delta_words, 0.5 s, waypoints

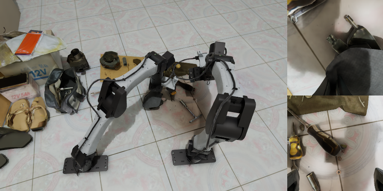R 275 671 538, -6 89 46, 99 0 13, 87. L 65 750 516, 5 99 10, -19 11 -98, 9. Camera 835, -1 84 54, 100 1 0

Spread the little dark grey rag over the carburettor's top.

R open 1 L right 2 up 2 away 14 tipaway 3 ccw 2 close 9
